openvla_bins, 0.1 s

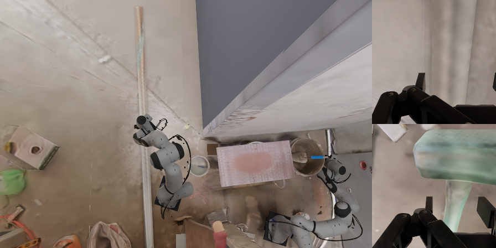R 1225 306 2419, -10 -20 97, -95 29 -4, 63. L -360 34 2203, -12 18 98, -99 6 -13, 89. Camera 2283, 12 -17 -98

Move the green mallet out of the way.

128 128 128 128 128 128 183 128 128 128 128 128 128 255
